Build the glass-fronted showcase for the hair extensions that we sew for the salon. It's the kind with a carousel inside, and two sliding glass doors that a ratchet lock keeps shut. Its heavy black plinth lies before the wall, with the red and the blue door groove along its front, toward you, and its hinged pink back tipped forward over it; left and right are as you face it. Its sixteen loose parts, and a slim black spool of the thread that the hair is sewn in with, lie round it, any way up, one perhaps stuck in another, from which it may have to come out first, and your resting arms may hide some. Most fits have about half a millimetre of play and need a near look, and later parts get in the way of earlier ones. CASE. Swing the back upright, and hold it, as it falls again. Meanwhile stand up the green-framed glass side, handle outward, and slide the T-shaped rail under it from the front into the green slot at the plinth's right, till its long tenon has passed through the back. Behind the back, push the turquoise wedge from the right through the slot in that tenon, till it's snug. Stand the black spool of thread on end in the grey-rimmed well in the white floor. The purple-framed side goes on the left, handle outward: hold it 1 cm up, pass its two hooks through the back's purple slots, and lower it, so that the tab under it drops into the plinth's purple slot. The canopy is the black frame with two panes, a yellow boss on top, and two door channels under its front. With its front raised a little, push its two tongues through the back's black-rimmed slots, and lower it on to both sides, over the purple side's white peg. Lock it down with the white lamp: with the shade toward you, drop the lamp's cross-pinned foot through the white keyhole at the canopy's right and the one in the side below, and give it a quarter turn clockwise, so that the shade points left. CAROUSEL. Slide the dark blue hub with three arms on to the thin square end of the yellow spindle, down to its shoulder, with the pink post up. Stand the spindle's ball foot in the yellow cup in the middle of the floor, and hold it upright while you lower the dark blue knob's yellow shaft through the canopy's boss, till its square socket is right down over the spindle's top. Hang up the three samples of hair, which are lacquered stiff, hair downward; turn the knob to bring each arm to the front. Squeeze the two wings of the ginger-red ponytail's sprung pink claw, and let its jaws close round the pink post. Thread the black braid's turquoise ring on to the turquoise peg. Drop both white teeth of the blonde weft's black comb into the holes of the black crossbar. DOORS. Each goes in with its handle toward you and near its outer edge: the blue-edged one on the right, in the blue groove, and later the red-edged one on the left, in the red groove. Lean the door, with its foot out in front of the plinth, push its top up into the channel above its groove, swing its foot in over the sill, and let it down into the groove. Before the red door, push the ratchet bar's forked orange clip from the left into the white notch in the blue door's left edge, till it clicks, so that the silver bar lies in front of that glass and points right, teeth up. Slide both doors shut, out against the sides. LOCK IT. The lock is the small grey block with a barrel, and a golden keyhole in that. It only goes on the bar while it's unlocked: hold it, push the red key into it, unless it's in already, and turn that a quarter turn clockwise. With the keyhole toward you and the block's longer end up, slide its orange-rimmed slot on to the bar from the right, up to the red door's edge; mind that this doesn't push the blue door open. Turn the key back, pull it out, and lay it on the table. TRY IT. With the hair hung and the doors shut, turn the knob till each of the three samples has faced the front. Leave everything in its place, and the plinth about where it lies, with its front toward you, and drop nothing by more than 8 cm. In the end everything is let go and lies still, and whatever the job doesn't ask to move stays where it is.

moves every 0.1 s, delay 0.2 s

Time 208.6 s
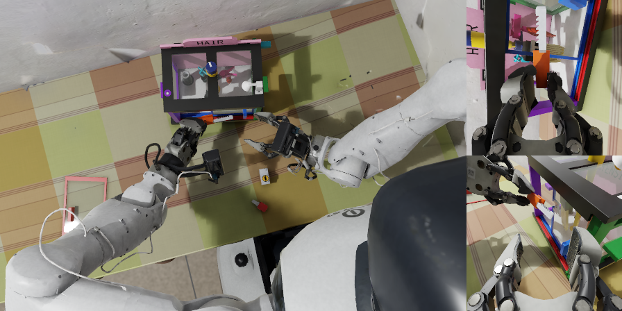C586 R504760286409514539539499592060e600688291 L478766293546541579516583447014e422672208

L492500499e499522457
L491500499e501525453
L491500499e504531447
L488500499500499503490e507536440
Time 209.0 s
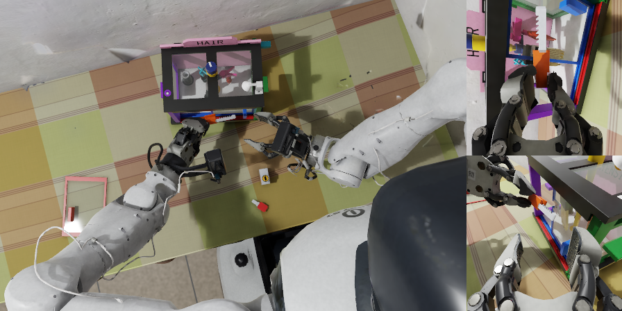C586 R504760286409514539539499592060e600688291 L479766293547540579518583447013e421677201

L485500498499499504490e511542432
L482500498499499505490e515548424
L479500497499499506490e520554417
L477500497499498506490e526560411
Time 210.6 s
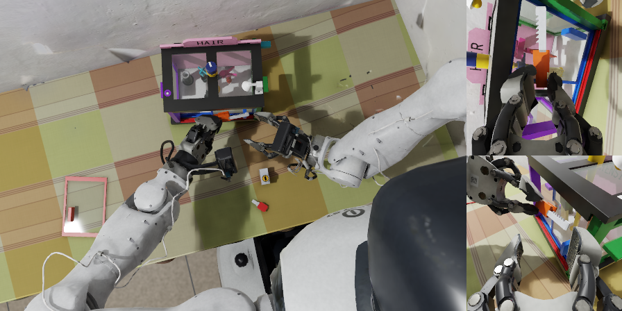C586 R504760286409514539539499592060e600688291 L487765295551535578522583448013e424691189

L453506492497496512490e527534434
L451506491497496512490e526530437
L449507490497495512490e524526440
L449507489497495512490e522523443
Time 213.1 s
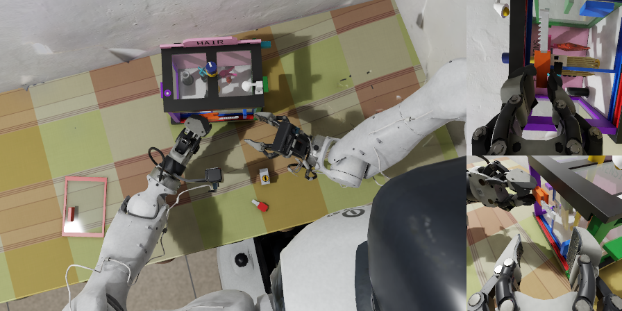C586 R504760286409514539539499592060e600688291 L480761295555499583505600498014e432707184

L466511501498496510490e503502488
L468512501496496509490e504503487
L467513500495496509490
L466513498495496509490
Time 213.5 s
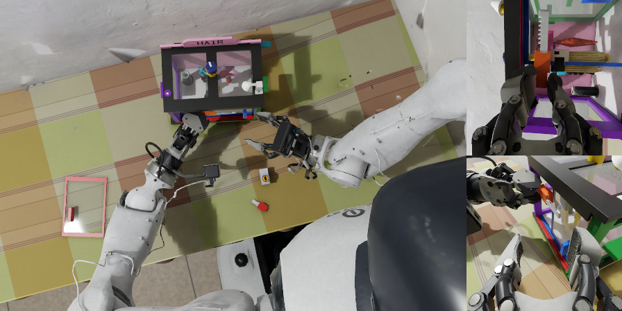C586 R504760286409514539539499592060e600688291 L479762298556496583503600502014e434711186

L465513499495496509490
L465513499495496509490
L465513499495495508490
L465512498495495508490e501499485
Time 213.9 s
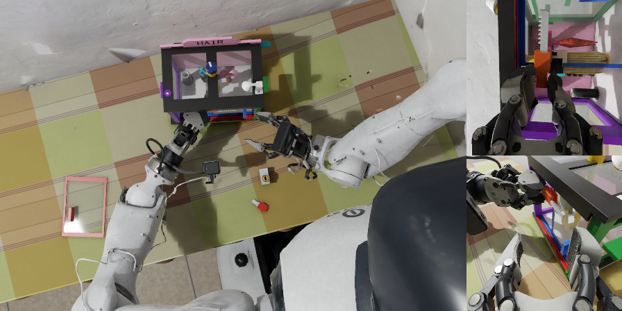C586 R504760286409514539539499592060e600688291 L480763300557497582502600503014e436713187

L465511496495495508490e500498484
L464510495495494508490
L464510495495494508490
L464510495495495508490
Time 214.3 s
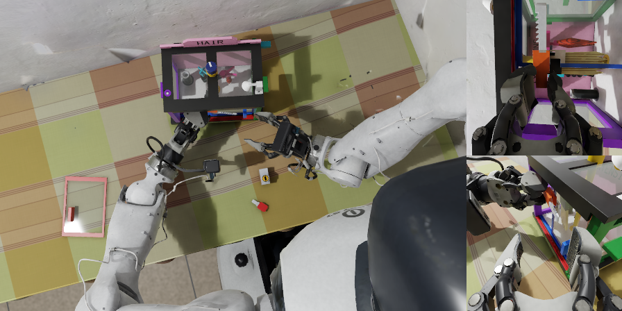C586 R504760286409514539539499592060e600688291 L480763301557497582502600503013e437714187

L464510495495495508490
L464510495495495508490
L464510495495494508490
L464510495495494508490
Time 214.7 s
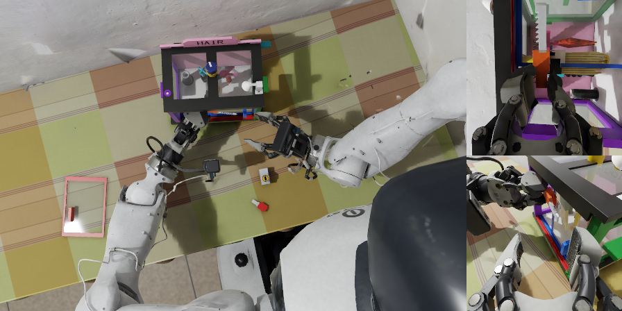C586 R504760286409514539539499592060e600688291 L480763301557497582502600503013e437714187

L464510494495495508490
L464510494495495508490
L464510494495495508490
L464510494495495508490
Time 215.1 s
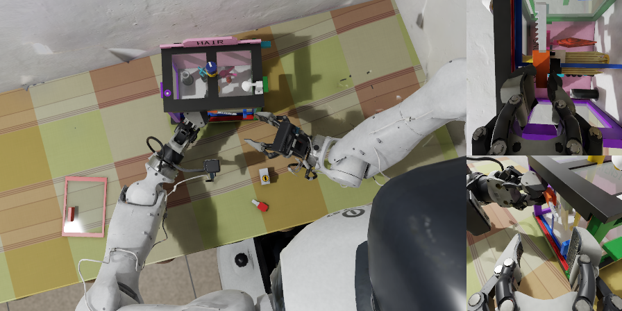C586 R504760286409514539539499592060e600688291 L480763301557497582502600503013e437714186

L471505496497495506490
L479500500500496504490
L487497502
L492498501
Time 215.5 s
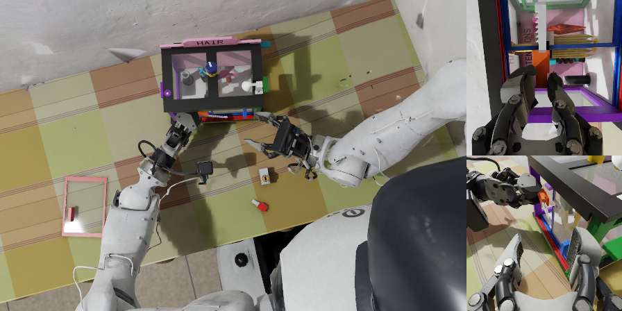C586 R504760286409514539539499592060e600688291 L473766299554503584496600499013e436713184

L495499500
L496499501
L497499501
L497500501
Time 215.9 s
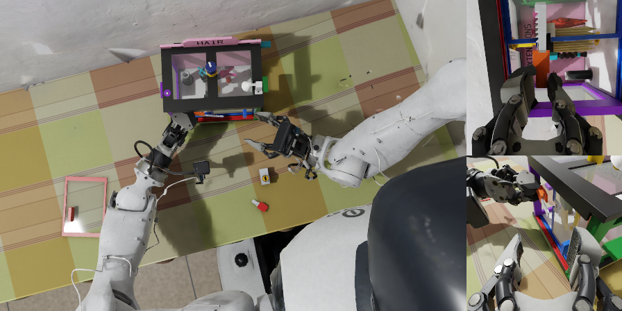C586 R504760286409514539539499592060e600688291 L471766299553504585495600499013e436713183

L497499501
L497500501
L497500501
L498500501
L498500501
L498500501
L498500501
L498500501
L499501503500496499490
L501502504500494498490
L502503503499494497490
L502504503499494497490
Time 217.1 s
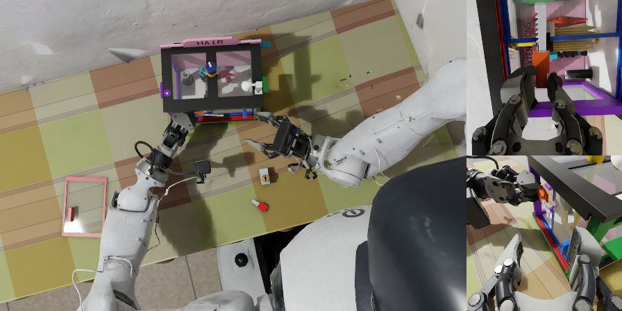C586 R504760286409514539539499592060e600688291 L471766300550503587496600499013e437714183

L504504503500493498490
L505504502500493498490e511510493
L505502500500497498490e508508494
L504501499
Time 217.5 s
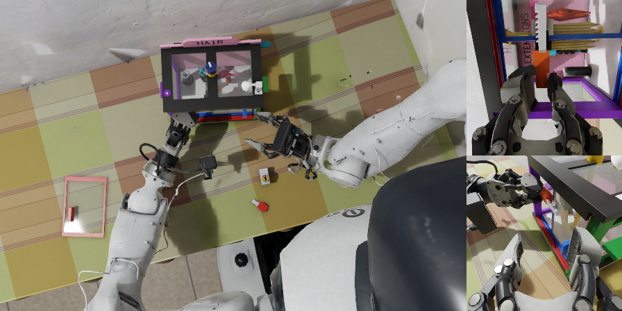C586 R504760286409514539539499592060e600688291 L471767302541502591499600498013e439716182

L505501499
L505501499
L505500499
L504500499
